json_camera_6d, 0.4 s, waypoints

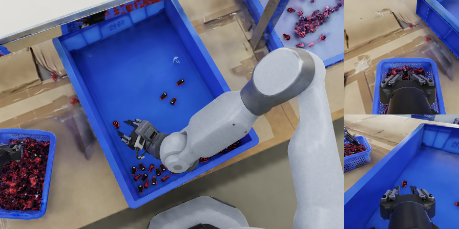R -161 41 1119, -60 -21 77, 56 -80 22, 36. L -463 94 1066, 3 -16 99, 100 4 -2, 16. Camera 1132, 0 -26 -97
{"right": {"position": [-0.161, 0.041, 1.119], "rotation": [-0.576, -0.559, -0.596, 0.556, -0.803, 0.215], "gripper": 0.036}, "left": {"position": [-0.463, 0.094, 1.066], "rotation": [0.040, -0.985, -0.166, 0.999, 0.044, -0.022], "gripper": 0.016}}

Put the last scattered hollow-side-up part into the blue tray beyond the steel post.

{"right": {"position": [-0.179, 0.034, 1.144], "rotation": [-0.579, -0.555, -0.597, 0.549, -0.807, 0.217], "gripper": 0.037}, "left": {"position": [-0.443, 0.076, 1.028], "rotation": [0.038, -0.986, -0.159, 0.999, 0.040, -0.012], "gripper": 0.037}}
